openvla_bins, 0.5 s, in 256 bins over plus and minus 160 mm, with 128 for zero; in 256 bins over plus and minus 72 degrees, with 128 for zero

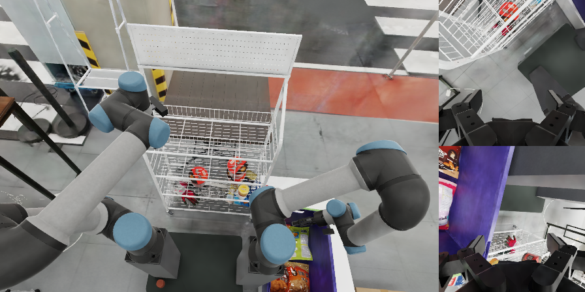R 413 415 1234, -74 40 54, -66 -27 -70, 85. L -278 -24 922, -6 58 81, 70 61 -38, 85. Camera 1943, 3 -57 -82

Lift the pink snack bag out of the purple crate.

152 215 191 115 162 162 255 128 128 128 128 128 128 255
